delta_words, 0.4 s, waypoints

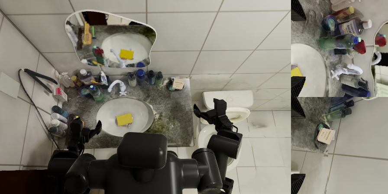R 310 1091 349, -22 59 77, 96 -1 28, 105. L -328 1124 258, 9 62 78, 99 3 -14, 105. Camera 1318, -1 94 33, 100 1 0

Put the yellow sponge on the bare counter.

L right 118 down 107 away 53 tipnear 10 ccw 12 tipleft 7
